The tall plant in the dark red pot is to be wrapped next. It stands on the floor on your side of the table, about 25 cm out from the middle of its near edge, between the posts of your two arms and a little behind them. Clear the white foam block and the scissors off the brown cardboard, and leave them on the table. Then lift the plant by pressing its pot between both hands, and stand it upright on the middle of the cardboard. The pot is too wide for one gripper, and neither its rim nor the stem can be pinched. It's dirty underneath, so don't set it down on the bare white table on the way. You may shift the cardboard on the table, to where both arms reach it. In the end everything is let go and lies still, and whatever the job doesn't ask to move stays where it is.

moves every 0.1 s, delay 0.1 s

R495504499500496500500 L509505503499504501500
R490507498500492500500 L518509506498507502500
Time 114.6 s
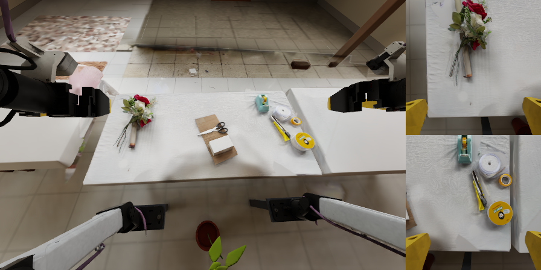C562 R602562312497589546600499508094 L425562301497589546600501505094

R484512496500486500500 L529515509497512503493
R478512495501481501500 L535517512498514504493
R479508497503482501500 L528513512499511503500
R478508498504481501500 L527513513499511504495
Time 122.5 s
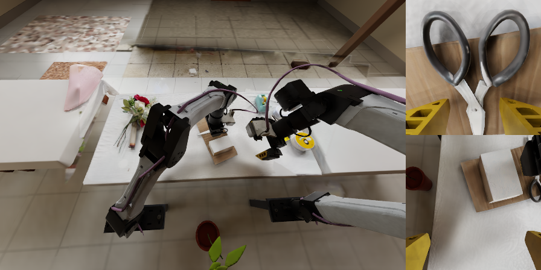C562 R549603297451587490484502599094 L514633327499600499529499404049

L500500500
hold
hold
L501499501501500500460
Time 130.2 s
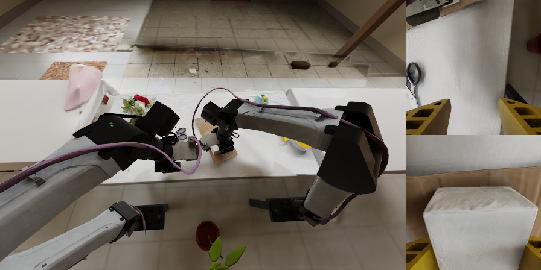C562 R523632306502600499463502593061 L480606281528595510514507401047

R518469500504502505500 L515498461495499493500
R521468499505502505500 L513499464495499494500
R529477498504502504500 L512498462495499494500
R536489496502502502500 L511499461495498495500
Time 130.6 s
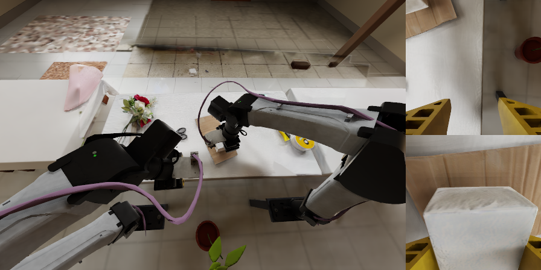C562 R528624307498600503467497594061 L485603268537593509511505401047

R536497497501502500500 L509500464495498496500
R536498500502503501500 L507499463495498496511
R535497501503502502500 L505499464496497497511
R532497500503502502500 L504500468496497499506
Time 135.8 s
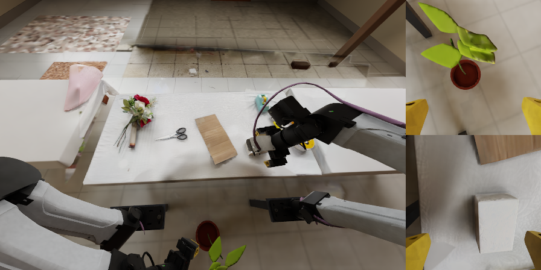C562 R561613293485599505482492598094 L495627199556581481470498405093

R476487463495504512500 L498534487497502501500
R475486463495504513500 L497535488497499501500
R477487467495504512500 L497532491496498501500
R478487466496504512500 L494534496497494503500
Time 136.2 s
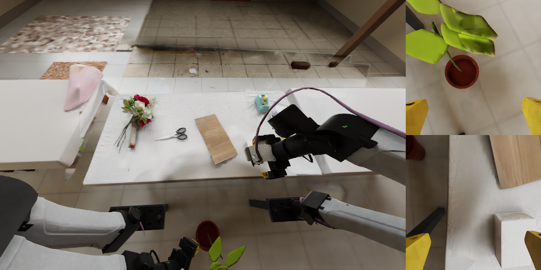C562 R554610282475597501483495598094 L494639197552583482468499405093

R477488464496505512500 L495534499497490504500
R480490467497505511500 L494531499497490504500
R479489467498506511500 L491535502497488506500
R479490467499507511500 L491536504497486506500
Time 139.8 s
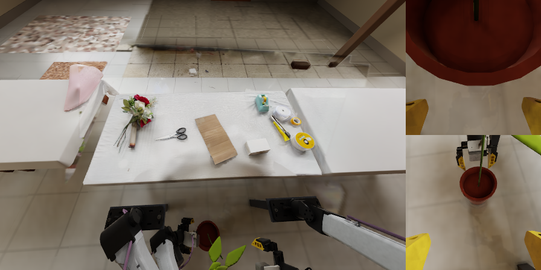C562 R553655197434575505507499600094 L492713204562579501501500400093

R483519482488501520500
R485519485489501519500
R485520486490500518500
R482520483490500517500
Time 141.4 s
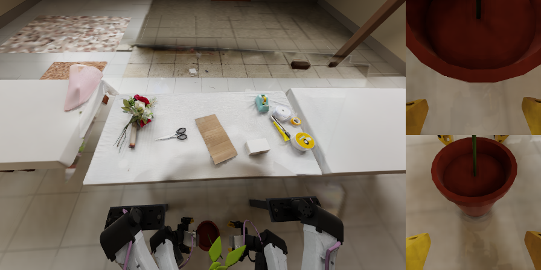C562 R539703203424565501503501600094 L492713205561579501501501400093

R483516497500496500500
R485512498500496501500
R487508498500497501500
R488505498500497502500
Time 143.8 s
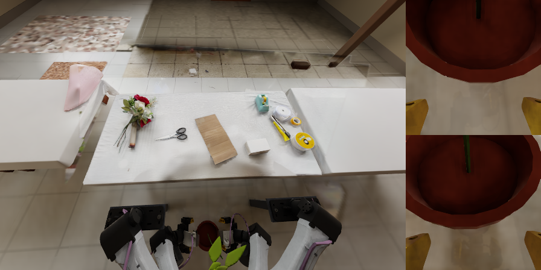C562 R530714205426568500499499600094 L492713205561579501501501400093

R496506497500499500500 L506506498500502500500
R493512495500497500500 L511512496500504501500
R489515494499497500500 L517514495500504501500
R489515496500497500500 L518514497501504501500
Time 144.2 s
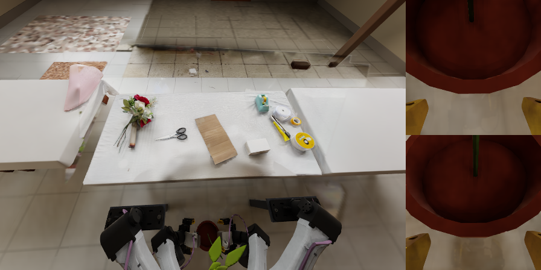C562 R528715203425566499498500600094 L495715203562578499500499400093

R493510498500497499500 L510510499502504501500
R493502496499498500500 L509503499502503499500
R492495495499499502500 L510497501502500496500
R487491494497501504500 L515492501501497493500
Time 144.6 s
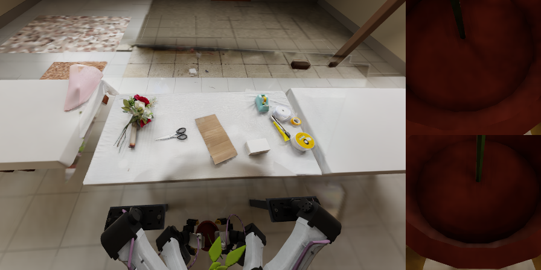C562 R525717203424565499498499600094 L499717202563578498498499400093

R482487492496502506500 L521488499500495491500
R484488493497502505500 L519488499500496491500
R487489494497502504500 L516489499500497493500
R489490493498501503500 L514490498500498494500
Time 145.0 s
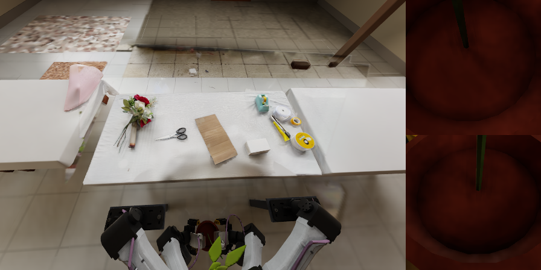C562 R523716203422563499499500600094 L501716202565576500500499400093

R490491493497501503500 L514491498500498494500
R490491493497500503500 L513491497499498495500
R490491492497500503500 L513491497499498495500
R491491492497500503500 L512492496499498495500
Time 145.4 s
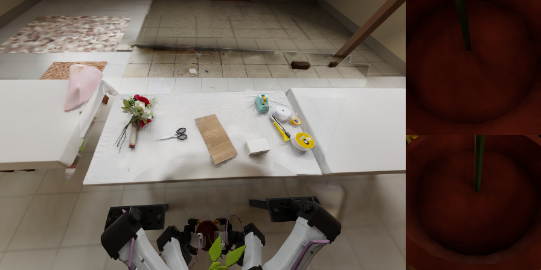C562 R523716203422563500500500600094 L502716203566575501501500400093

R491492493497500503500 L510493495499499496500
R491492493497500503500 L510493495499499496500
R491492493497500503500 L509493495499499496500
R491492493497500503500 L509493495498499496500
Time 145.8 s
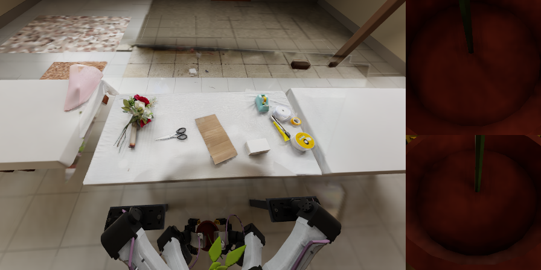C562 R523716203422563500499500600094 L502716203566575501501501400093

R492492493497500503500 L509493495498499496500
R493492494498500503500 L509493495498499496500
R493493494498501503500 L509493495498499496500
R494493495498501503500 L509494495498499496500
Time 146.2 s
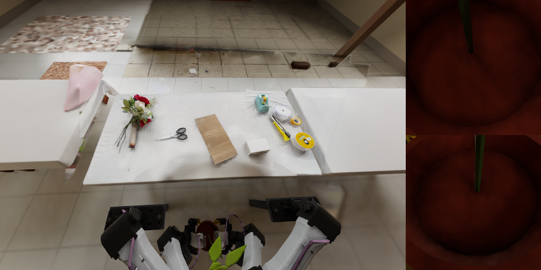C562 R523716203423564500499500600094 L502716203566575502501501400093

R494493495498501504500 L508494495498499496500
R494493495498501504500 L508494495498499496500
R492492495497501504500 L510493495498499496500
R491491494497501504500 L511492495498499495500
R491492494497501504500 L511492495498499495500
R491492494497501504500 L511492495498499495500
R491492494497501504500 L511492495498499495500
R491492494497501504500 L511492495498499495500
R491492494497501504500 L511492495498499495500
R491492494497501504500 L511492495498499495500
R491492494497501504500 L511492495498499495500
R491492494497501504500 L511492495498499495500
R491492494497501504500 L511492495498499495500
R491492494497501504500 L511492495498499495500
R491492494497501504500 L510492495498499495500
R491492494497501504500 L510492495498499495500
R491492494497501504500 L511492495498499495500
R491492494497501504500 L511492495498499495500
R489490499498503505500 L516488491496499493500
R486488503499505506500 L522483486494499490500
R486487503499505507500 L522483487495498490500
R486486502499505508500 L522483488495498490500
R488480501499506508500 L523478488495498491500
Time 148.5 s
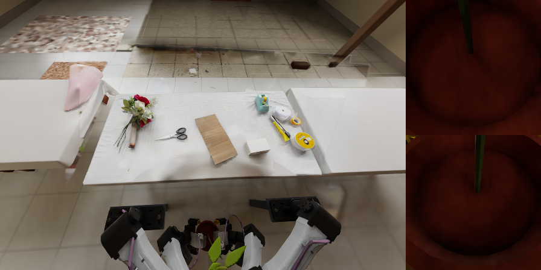C562 R523716203423564500499499600094 L502716203565576502501502400094

R489474502499507509500 L524473488495498491500
R492465502500508509500 L528463486494498490500
R494460502500508509500 L530457483494499490500
R496456501500509509500 L532452482493499489500
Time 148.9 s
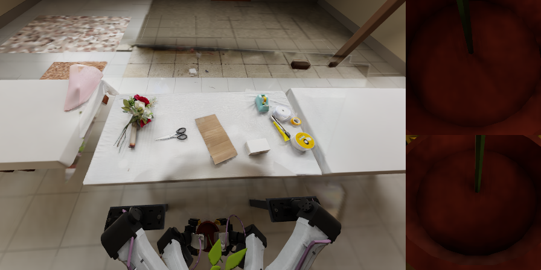C562 R524712203424564501499497600094 L503712203565576503501503400094

R497455500499509509500 L533450481492499489500
R497458500499508509500 L533452480491499489500
R496460499499507509500 L533453480491498488500
R493471501499507509500 L530464482491498488500
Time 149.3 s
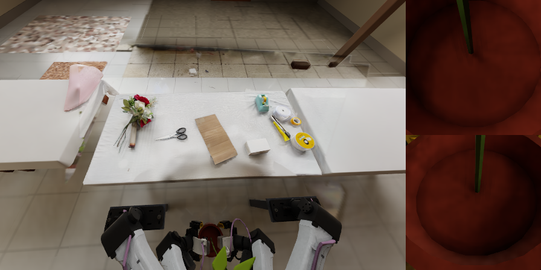C562 R526702202424565502499497600094 L505702202565576503500504400094

R490480503500507509500 L528473483491498488500
R489486504500507509500 L526479484491498488500
R488487504500507509500 L526480485491498488500
R488487504500507509500 L526480485491498488500
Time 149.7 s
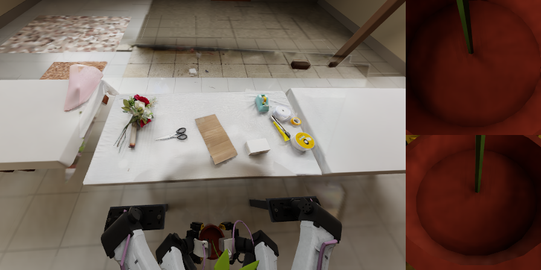C562 R527698201424565501499497600094 L506698201565576503500504400094

R488487504500507509500 L526480485491498488500
R488487504500507509500 L526480485491498488500
R488487504500507509500 L526480484491498488500
R492481506501508509500 L526474483491499489500
R496475508503509509500 L526468482492500491500
R499463508503509508500 L529456481492500491500
R501456507503509508500 L531449480491500490500
R502453509504508508500 L531446481491500490500
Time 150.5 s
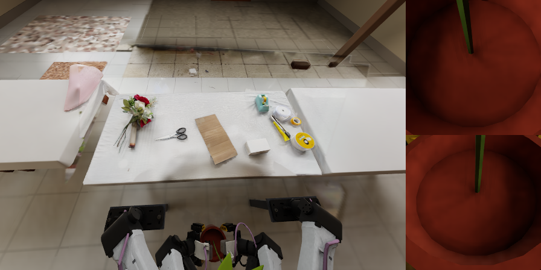C562 R529693200424565502500496600094 L508693201564576503500504400094

R501454510505508508500 L531446482491500490500
R500454512505507508500 L529445484492500491500
R499454514506507507500 L528445485492499491500
R498454515506506507500 L527444487492499491500
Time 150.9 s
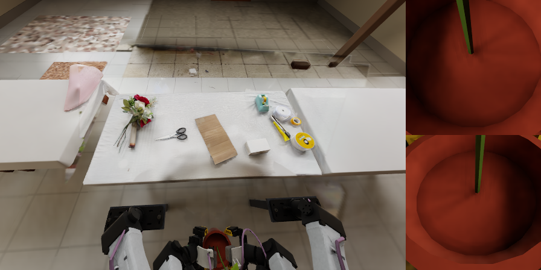C562 R531679199424565502500497600094 L511680200564576503500504400094

R497455516506506506500 L527445488492499491500
R496457518506506505500 L525445490493499491500
R495459519505506504500 L525444492493499491500
R494459519505505504500 L523444493493499491500
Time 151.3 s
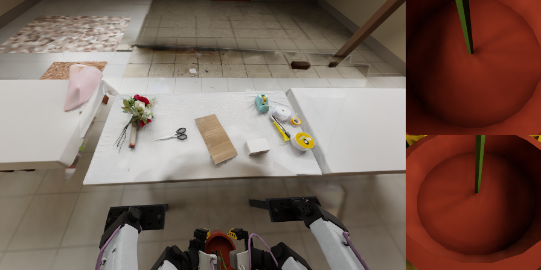C562 R533666200424565502499496600095 L512666200564577503500504400094

R493460520505504503500 L521445495493499492500
R493461521506503502500 L519446497494499492500
R492462521506503502500 L518447499494499492500
R492463520505502501500 L518445498494499492500
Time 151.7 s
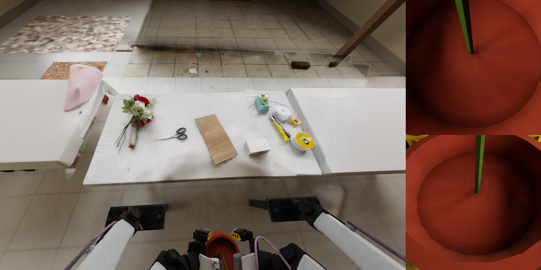C562 R533652203424565500498497600095 L512653203564577503501503400094

R493464520505501501500 L519444498494499492500
R491461517504501501500 L519442498494499490500
R489459514503500501500 L520441499494500488500
R488458513502499501500 L522439499493500487500
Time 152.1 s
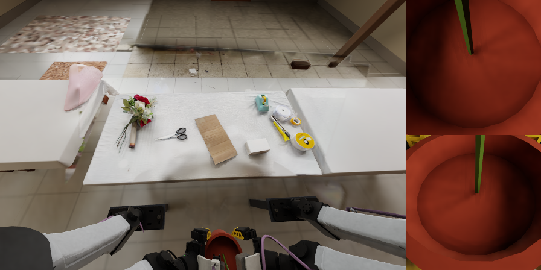C562 R532641206424565499496497600095 L511642206564577504503503400094

R486456512502498501500 L523437500493501486500
R486455511500497501500 L524435501493501485500
R485454510499497501500 L526433501492502484500
R485454509498496503500 L527433502492502483500
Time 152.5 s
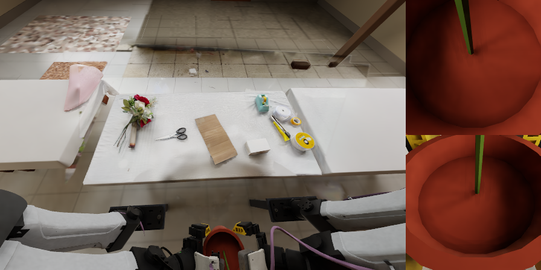C562 R530627213424565497495498600095 L509629212567574504504502400094

R484455507497495504500 L528433503493503482500
R483454506496493505500 L528433505493503481500
R483453504496492505500 L528432506493503480500
R482452503495490506500 L529431507494504479500
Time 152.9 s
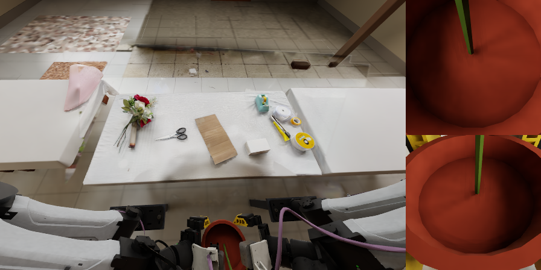C562 R529618220424565496493499600095 L508620219569572505505502400094

R482451501495489508500 L530429508494505478500
R482451500494487509500 L530428510495506478500
R482458491494487509500 L531435502495506478500
R482456488493485509500 L531433502495507477500
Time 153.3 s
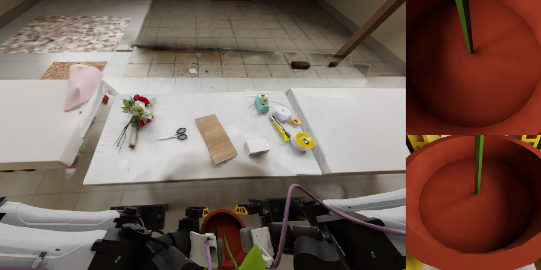C562 R528611228424565495492499600095 L508613227571571505506501400094

R481455491493484509500 L531432505496507477500
R482458488493485510500 L532434502495507477500
R482456490494484511500 L532430506497507475500
R482461484494485511500 L533435498497507476500
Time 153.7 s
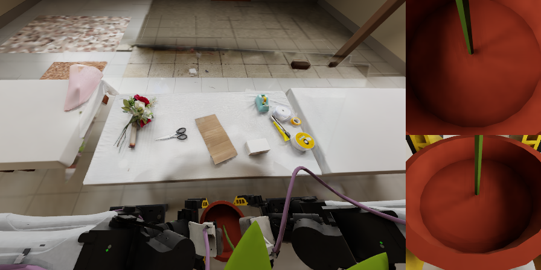C562 R528606233425565493491501600095 L507609232571570504505500400094

R481462489495483509500 L533433505497508476500
R480464495495483508500 L533432510498508477500
R480466491495483509500 L534434506498508476500
R480465493495483510500 L535435509499509476500
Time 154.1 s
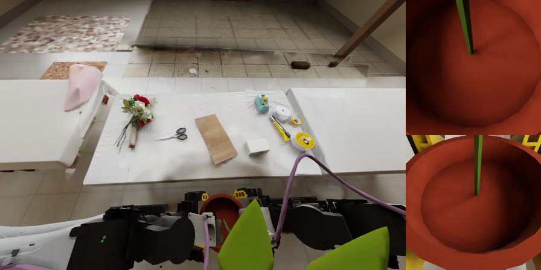C562 R527603238425566491490502599095 L506607237571570503505500400094

R480465497495483510500 L537435512499511476500
R481466493495483510500 L537436509499510476500
R480465497495483511500 L537434510500512475500
R480468489495484512500 L537437502500511474500
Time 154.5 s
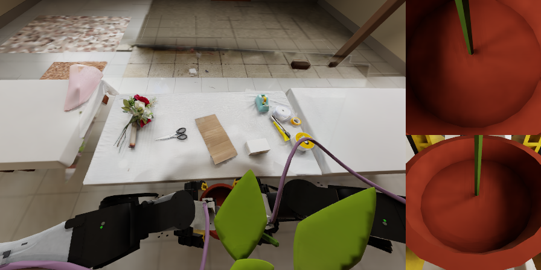C562 R527601245426566490489502599095 L506605243570571502504499400095

R479466496495483512500 L537434507499514474500
R480468491496484512500 L537437502500514474500
R480469486496483512500 L538438498500514474500
R480470494496484512500 L538438504501514473500
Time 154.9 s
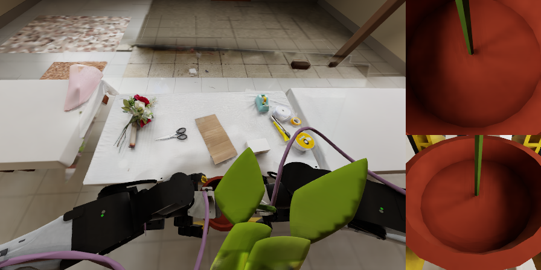C562 R526599250426566489489503599095 L506603248570571501504498400095

R479469504495484512500 L537437514501514473500
R479469501496484512500 L537437512501514473500
R479470505496485513500 L537438515503514473500
R479471509496486513500 L537439519502515473500
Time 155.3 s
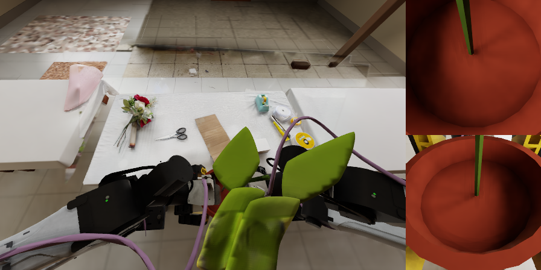C562 R526598256426566489488504599095 L506602254571571501504496400095

R479473516495486513500 L537441525502515473500
R478474520495486513500 L537443529502516473500
R479476520495487513500 L537444528502516473500
R479478519494487513500 L537446528502516473500
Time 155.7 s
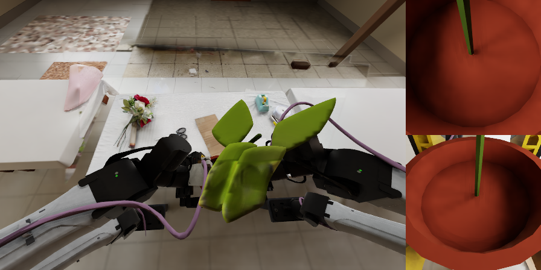C562 R526597266425565489489504599095 L506601264571570500505495400095

R479478519493487514500 L537447528502516473500
R479479518492487514500 L537448527502516473500
R479481520491487514500 L537449529501517472500
R479482521490487514500 L538450530501517472500
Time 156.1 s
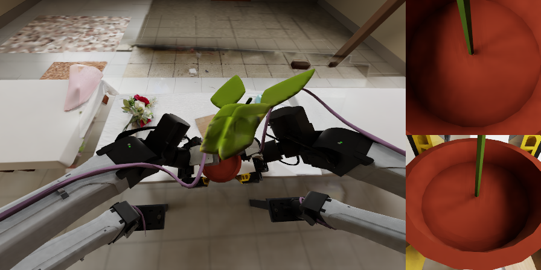C562 R526597279425565490489502599095 L505601277571570501506495400095

R479483522489488514500 L539452532500517472500
R479485522488488514500 L539453532500517472500
R479484507488488514500 L539452518500518472500
R478485506487488515500 L539454517499517472500
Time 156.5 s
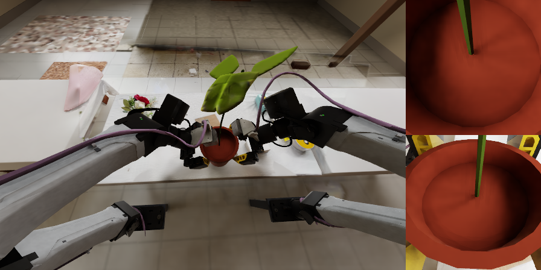C562 R526598294424565492490501600095 L506602292572570502507496400095

R478487507485488515500 L540455518498517472500
R477487502485488515500 L539456513498517472500
R477488504485488515500 L540457515498517472500
R476488500484488516500 L540457512498517471500
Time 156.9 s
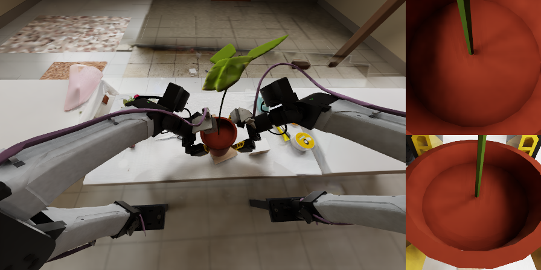C562 R526599304424565493491501600095 L506603302572569502507496400095

R476488500483489516500 L540457512497517471500
R475490497483489516500 L540458510497516472500
R475490491482489516500 L540458503497516472500
R474490487482488516500 L539458500496516472500
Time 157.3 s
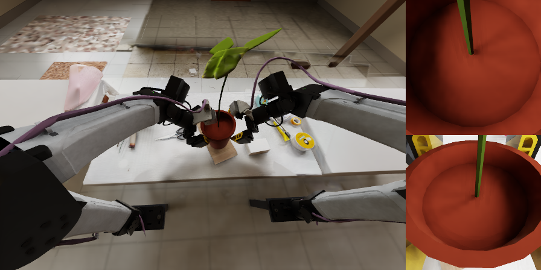C562 R526600312424565494492500600095 L506604310572569502506497400095

R474490484482489516500 L539458497496516472500
R474489481481489515500 L540458494496516472500
R474489479481489515500 L540458492496515472500
R473489479481489515500 L540458492496515472500
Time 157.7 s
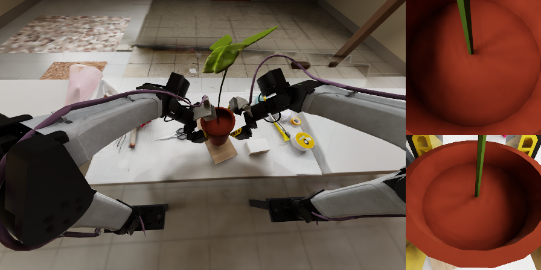C562 R526600317424564494492499600095 L506605315573569502506497400095

R473490479481489516500 L540458493496515472500
R474491480481490516500 L541459494496515472500
R473490478480490516500 L540458492496515472500
R473489475480489516500 L540457490496515473500
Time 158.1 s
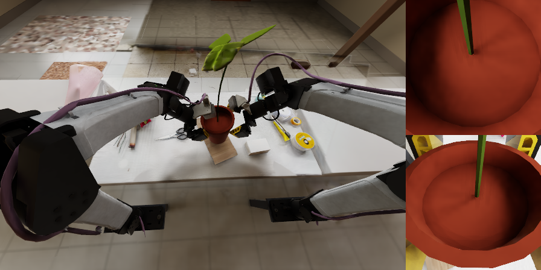C562 R526601319424565494492499600095 L506605317573568503506497400095

R473488474481489516500 L540456488496515473500
R473488472481489516500 L540456486496515473500
R474489471481489515500 L540457485496515473500
R474489471481489515500 L540458485496515473500
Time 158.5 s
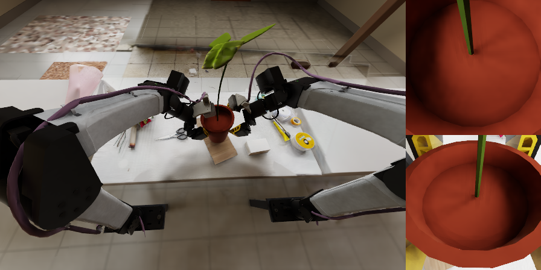C562 R526601320424564494492500600095 L506605318573569503506497400095

R473489471481489515500 L540457485496515473500
R473489471481489515500 L540458485496515473500
R474489471481489515500 L540457485496515473500
R470493472482489516500 L538462486496515472500
R467498474483489516500 L535467487497515472500
R466500473483488516500 L535469487497515472500
R467503472483488515500 L535472485497515472500
R470504469481489513500 L537474482495515473500
R472505467480489512500 L537475480494515474500
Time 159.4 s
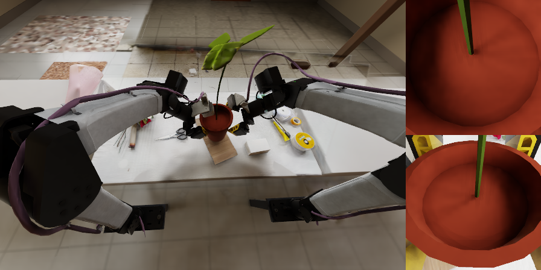C562 R525602322423563495492498600095 L505606320573568504507499400095

R474506466480490511500 L537476480493514476500
R475508466479490510500 L537478480492514476500
R477512466478491508500 L535482479491513478500
R480514466478492506500 L533485479491512480500
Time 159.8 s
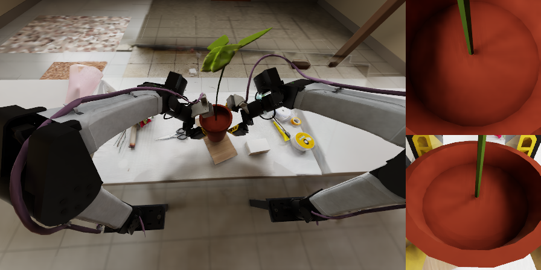C562 R525603322423563495492498600095 L504607320573568504507499400095

R485518467478494503500 L528489479490510483500
R490521469479496500500 L524492479489509486500
R496522472480498497500 L519494481489507489500
R502523476481500495500 L513495482489505492500
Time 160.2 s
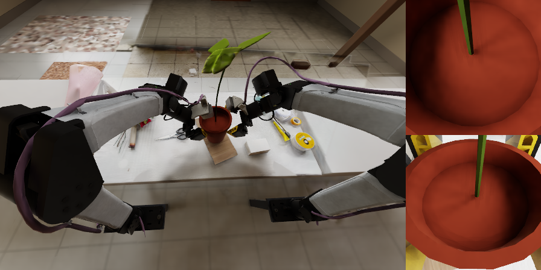C562 R525604321424564494492500600095 L504608319573568503507497400095

R507518479483500497500 L507495484490504492500
R512515482484500498500 L500494485491504493500
R519512484486500498500 L491493486493503493500
R525509485487499500500 L483492486493503493500
